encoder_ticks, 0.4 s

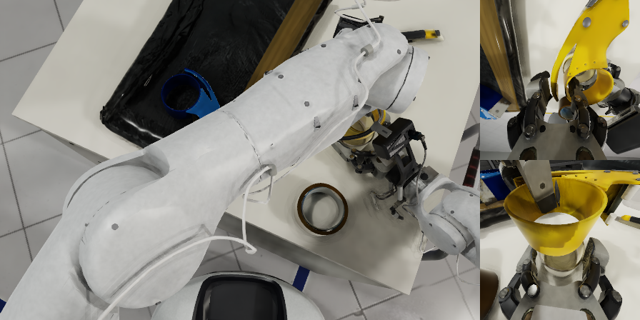R joints -1 -26 -33 -98 -16 -2 -27, 495 -179 38, 70 68 -20, 70 -72 0, 91. L joints 156 114 -144 -37 -54 35 -61, 506 -135 104, 22 -6 -97, -25 -97 0, 33. Camera 231 15 760, 24 2 -97, 8 -100 0
2034,1754,1671,928,1867,2021,1745,91,3828,3345,409,1629,1438,2441,1358,33

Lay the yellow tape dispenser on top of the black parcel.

2036,1763,1671,920,1863,2020,1747,112,3783,3218,408,1512,1434,2442,1383,14
